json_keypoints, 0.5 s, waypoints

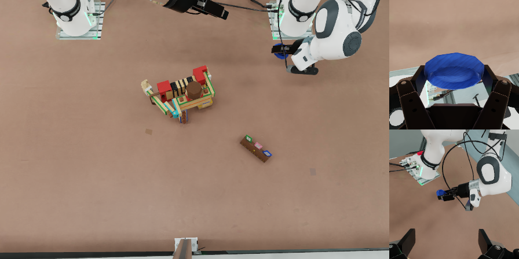R 341 95 463, -19 75 -64, 69 57 46, 88. L 229 402 125, -51 -29 -81, 10 -96 27, 76. Camera 885 16 1050, -32 2 -95, 1 100 2
{"right": {"points": [363.9, 5.2, 539.3, 304.0, 64.0, 437.9, 378.2, 125.3, 487.3]}, "left": {"points": [289.9, 436.7, 222.6, 233.7, 356.4, 138.3, 224.0, 448.5, 112.0]}}

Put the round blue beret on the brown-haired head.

{"right": {"points": [358.7, 39.1, 508.2, 299.3, 98.2, 406.7, 373.8, 159.0, 456.3]}, "left": {"points": [278.1, 409.2, 272.6, 218.8, 327.6, 201.9, 219.2, 373.7, 170.3]}}
